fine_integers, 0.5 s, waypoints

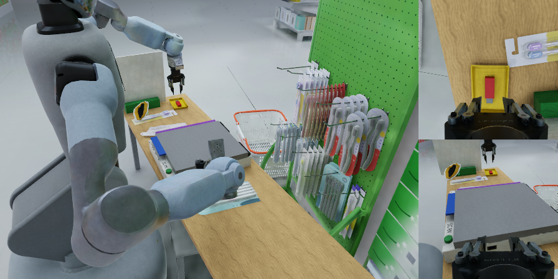R 339 -133 580, 22 84 -50, 97 -26 -1, 39. L 507 570 523, 9 22 -97, -99 14 -6, 38. Camera -36 -909 1229, 38 75 -54, 89 -45 0
33868,-13333,58050,-18203,-13911,-10464,3897,50681,57018,52270,-19212,22017,1657,3795

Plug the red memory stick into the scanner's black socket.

33889,-13338,58075,-18208,-13911,-10456,4008,51634,59349,50094,-19626,21756,2610,3800
